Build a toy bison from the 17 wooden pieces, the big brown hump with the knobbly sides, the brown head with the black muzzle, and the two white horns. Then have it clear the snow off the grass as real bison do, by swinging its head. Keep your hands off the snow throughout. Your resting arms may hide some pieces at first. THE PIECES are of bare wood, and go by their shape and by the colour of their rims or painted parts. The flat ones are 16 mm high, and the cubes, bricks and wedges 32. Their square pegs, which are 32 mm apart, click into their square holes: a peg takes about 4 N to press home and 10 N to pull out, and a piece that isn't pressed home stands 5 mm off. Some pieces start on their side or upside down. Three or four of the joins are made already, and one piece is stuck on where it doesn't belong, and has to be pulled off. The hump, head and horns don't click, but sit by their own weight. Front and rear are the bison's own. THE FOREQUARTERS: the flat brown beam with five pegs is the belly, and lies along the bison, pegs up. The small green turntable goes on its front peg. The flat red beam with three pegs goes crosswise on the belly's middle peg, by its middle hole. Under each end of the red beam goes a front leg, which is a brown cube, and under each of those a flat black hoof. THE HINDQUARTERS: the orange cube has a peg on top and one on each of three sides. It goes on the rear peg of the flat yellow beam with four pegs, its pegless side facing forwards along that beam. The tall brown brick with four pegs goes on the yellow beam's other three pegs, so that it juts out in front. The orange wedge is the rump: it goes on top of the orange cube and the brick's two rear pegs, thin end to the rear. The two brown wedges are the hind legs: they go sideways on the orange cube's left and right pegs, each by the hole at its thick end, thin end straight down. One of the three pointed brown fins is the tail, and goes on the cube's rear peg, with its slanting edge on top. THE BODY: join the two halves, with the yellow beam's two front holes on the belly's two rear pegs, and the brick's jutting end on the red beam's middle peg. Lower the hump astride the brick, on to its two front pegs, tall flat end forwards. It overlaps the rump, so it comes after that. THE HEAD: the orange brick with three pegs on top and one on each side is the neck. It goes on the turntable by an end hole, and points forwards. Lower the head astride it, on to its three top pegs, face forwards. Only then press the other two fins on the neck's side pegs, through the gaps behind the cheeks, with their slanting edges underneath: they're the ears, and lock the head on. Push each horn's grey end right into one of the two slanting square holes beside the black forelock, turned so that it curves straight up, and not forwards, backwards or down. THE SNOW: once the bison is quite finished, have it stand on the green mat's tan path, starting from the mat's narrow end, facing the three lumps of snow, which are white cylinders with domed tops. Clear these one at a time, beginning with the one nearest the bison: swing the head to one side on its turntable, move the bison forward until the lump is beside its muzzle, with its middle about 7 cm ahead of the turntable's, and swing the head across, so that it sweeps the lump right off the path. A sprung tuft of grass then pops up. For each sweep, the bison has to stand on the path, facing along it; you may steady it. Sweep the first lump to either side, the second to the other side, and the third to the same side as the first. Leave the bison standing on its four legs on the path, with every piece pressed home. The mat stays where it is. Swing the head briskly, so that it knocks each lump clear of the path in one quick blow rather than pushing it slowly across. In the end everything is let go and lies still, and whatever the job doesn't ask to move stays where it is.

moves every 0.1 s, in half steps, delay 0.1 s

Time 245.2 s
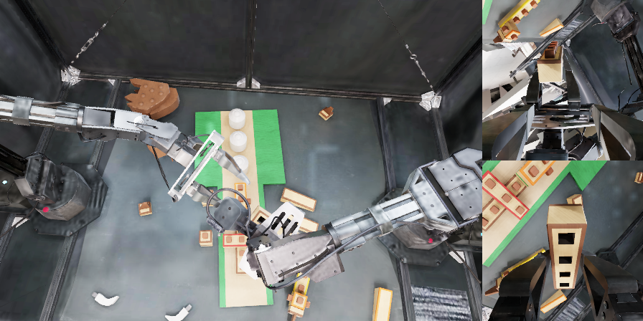C564 R526668294518587546558453566031 L505654303581535453441548435057

R495480504500502507490 L514546485497500508500
R494482501500502507490 L515548483499500509500
R493480503500502507490 L514546485499500509500
R494482501500502507490 L510540487499502509500
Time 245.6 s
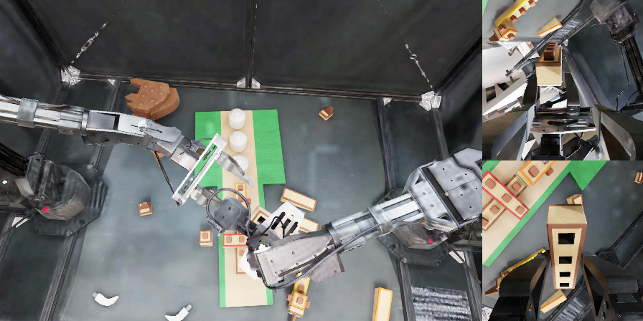C564 R526668294518587546558453566031 L507656302582535454442546433057

R496482502499502506490 L506536490500504507500
R493480503500502507490 L505534489500504507500
R493480503500502507490 L504532490500504507500
R495482504500502507490 L504532493500502507500
R495482504500502507490 L505534492500502507500
R493482503500502507490 L505532492500502507500
R495480504500502507490 L504532490500504507500
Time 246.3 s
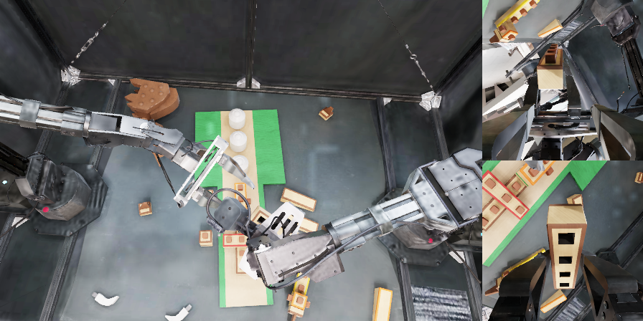C564 R526668294518587546558453566031 L507657302582535454442546432057

R496482502500502507490 L504532490500504507500
R493482503500502507490 L504532490500504507500
R495480504500502507490 L504532490500504507500
R496482502500502507490 L505532492500502507500
R493480503500502507490 L504532493500502507500
R495480504500502507490 L505532492500502507500
R495482504500502507490 L505532492500502507500
R493480503500502507490 L504532490500504507500
R493480503500502507490 L504530490499504506500
R495482504500502507490 L505532492500504507500
R496484502500502507490 L504528493500502507500
R496488502500502507490 L505520496500502507500
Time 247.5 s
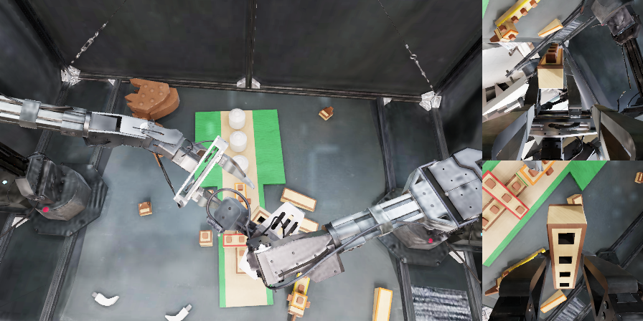C564 R526668294518587546558453566031 L507657301582535454442546432057

R497488501500502507490 L504514498500502507500
R499490502 L506508499
R501490503 L507508497
R501488503 L507508497
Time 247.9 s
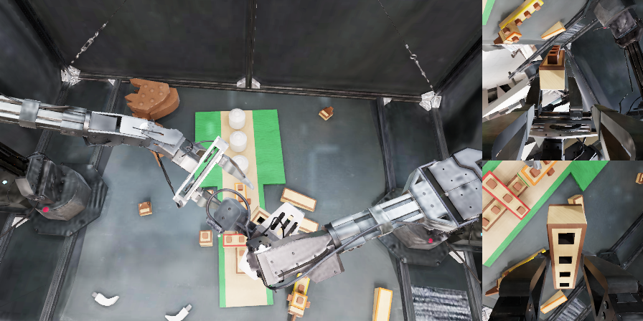C564 R526669294517587546558453566031 L507657301581537454441545433057

R499486502501502506490 L508510498
R499484502501502506490 L507510497
R499486502501502506490 L507508497
R499484502501502506490 L507512497
R499486502501502506490 L508510498
R499486502501502506490 L507510497
R498484503500504507490 L508510498
R498486503501502506490 L507510497
R498486503501504506490 L507510497
R498486503501504506490 L507510497
R498484503500502507490 L507510497
R498484503500502507490 L507510497
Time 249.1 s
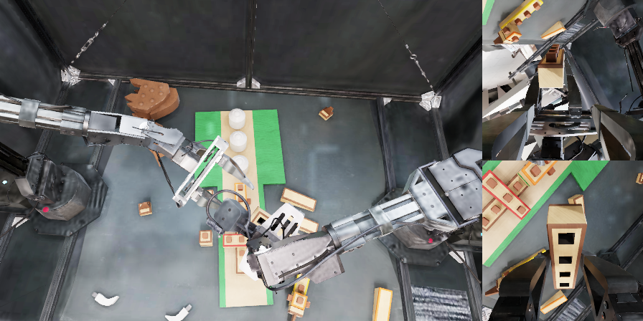C564 R526669294517587546558453567031 L507657301580537454441545433057

R500486504501504506490 L506512499
R500484504501504506490 L506514499
R500484504500502504490 L506514499
R498484503500502507490 L515524491
R498484503501502506490 L524536484499500502500
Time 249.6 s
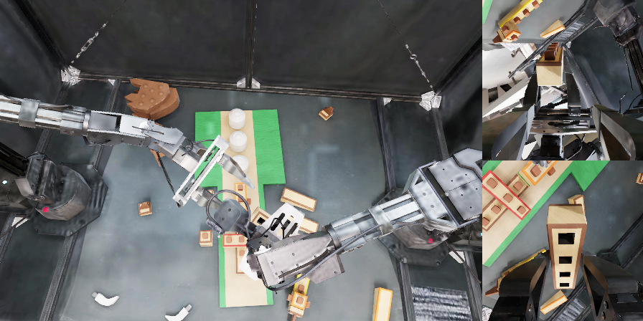C564 R526669294517587546558453567031 L507657301581537454441545433057

R500484504501504506490 L529542480
R500484504501504506490 L530542474
R498484503500502507490 L520532479
R498484503500502507490 L517532480499502502500
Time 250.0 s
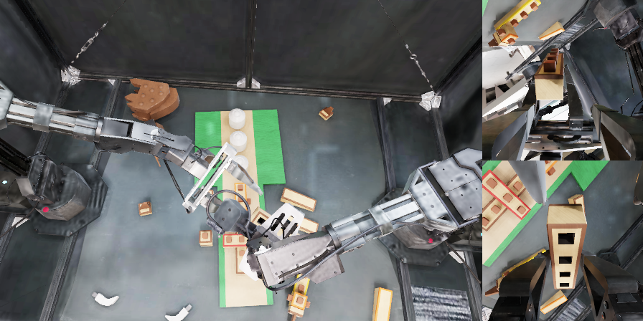C564 R526669294517587546558453567031 L511661299581536454442545432057

R500484504500502504490 L519532481
R500484504501504506490 L519532481
R500482504501504506490 L513526482
R500484504501502506490 L512522484500502500500
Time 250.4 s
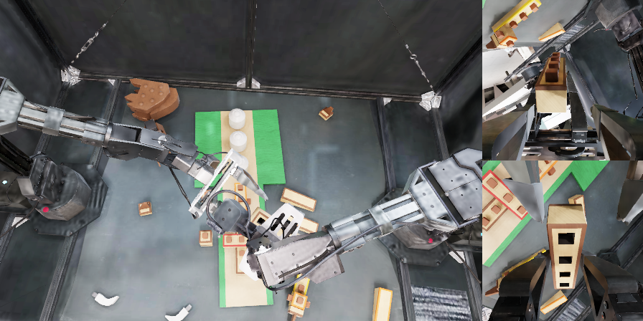C564 R526669294517587546558453567031 L514664298582535454442545432057

R498484503500504507490 L512524484
R498484503500504507490 L511526483
R498484503500502507490 L511524483
R498484503501502506490 L511526483
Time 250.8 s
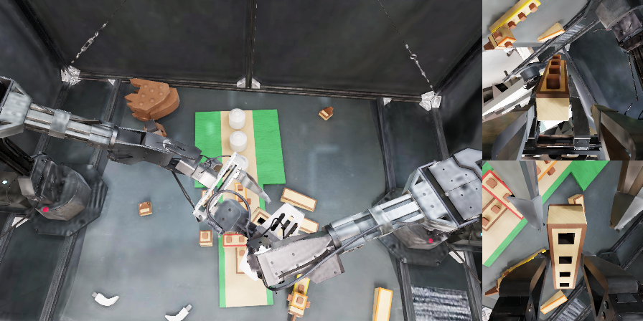C564 R526669294517587546558453567031 L516665297582534454443545431057

R500484504501502506490 L510522485
R500482504501504506490 L506518487
R498482503500502507490 L504516490
R498484503500502507490 L500516488
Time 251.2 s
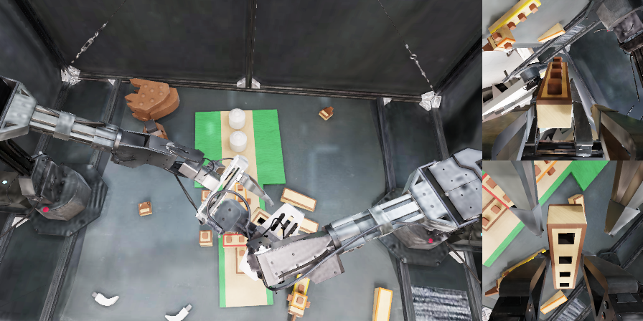C564 R526669294517587546558453567031 L517667296582534454443545431057

R498484503500502507490 L500514488
R500484504501504506490 L500514488
R500482504501504506490 L501514491
R498484503501502506490 L501514491
R498482503500502507490 L500514488
R498484503500502507490 L501514491
R498484503501502506490 L501514491
R498484503501502506490 L500514488
R500482504501504506490 L501514491
R498484503501502506490 L501514491
R498484503500502507490 L500514488
R498484503500502507490 L501514491
R498484503500502507490 L500518488
R500484504501504506490 L500522486
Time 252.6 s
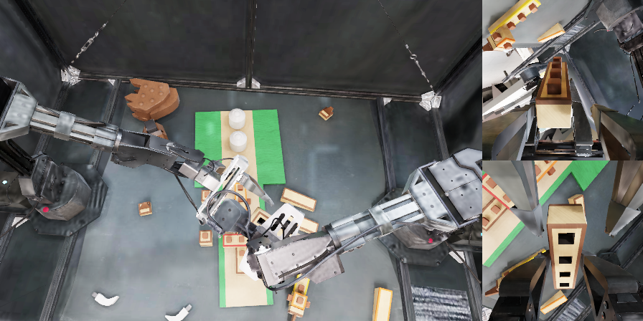C564 R526669294517587546558453567031 L517667296582534454443545431057

R500482504501504506490 L498524485
R498482503500502507490 L498522485
R498482503500502507490 L497522489
R498484503500502507490 L497524489
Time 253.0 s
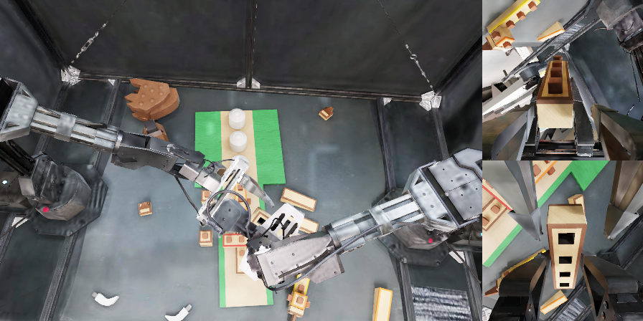C564 R526669294517587546558453567031 L518667295582533454443546431057

R498484503501504506490 L497522489
R498482503501504506490 L497520489
R498482503500504507490 L497522489
R496482502500502507490 L497522489
R498484503500502507490 L497520489
R498482503500502507490 L496522488503504502500
R498482503500502507490 L497518489
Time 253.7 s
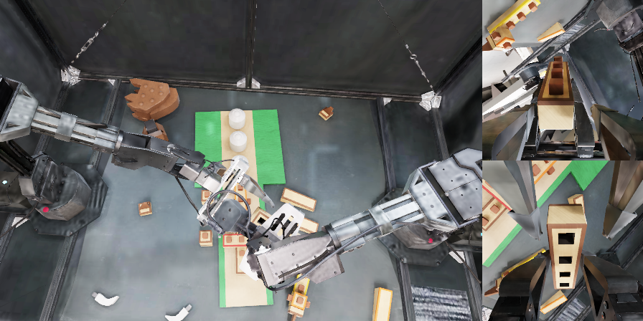C564 R526669294518587546558453566031 L518667295583534455444546431057

R498484503501504506490 L496522488
R498482503500504507490 L495522490
R498482503500502507490 L496522491501502506500
R498484503500502507490 L492526486503504507500
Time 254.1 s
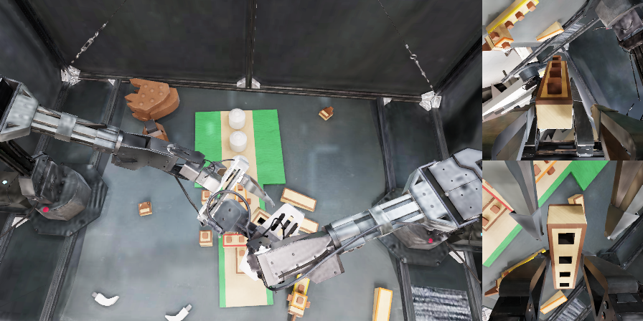C564 R526669294518587546558453566031 L518667295583533455444546432057

R498482503500504507490 L490532486502504508500
R498482503501504506490 L492532486502504508500
R500482504501502506490 L491528487500504507500
R498482503500502507490 L493528489501504506500
